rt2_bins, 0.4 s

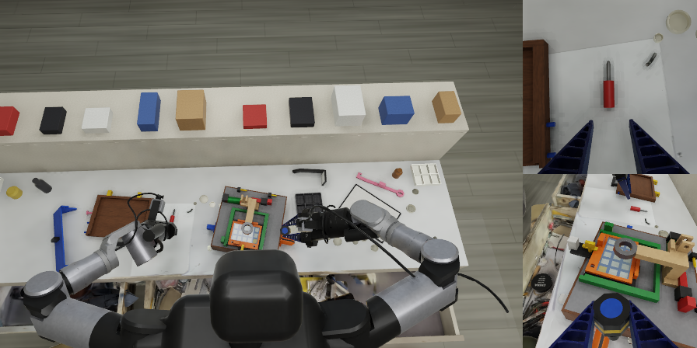R 332 -126 160, 4 86 -51, 99 4 13, 33. L 398 297 61, 49 -8 -87, -16 -99 0, 39. Camera -1 -26 1341, 42 -2 -91, -4 -100 1

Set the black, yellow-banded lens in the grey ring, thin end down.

0 136 163 137 147 135 112 255 128 128 128 128 128 128 157
